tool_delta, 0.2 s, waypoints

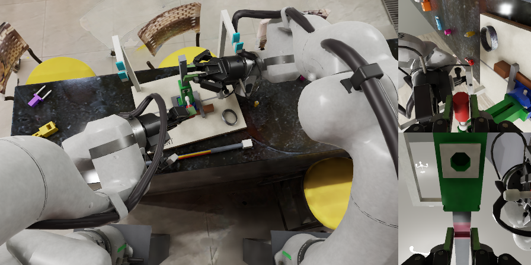R -42 688 409, -92 -28 -27, 29 0 -96, 19. L -38 741 310, 75 45 49, -47 88 -9, 18. Camera 917, -1 95 32, 100 1 0

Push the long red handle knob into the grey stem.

R500500500500500500481 L493507513496500497482
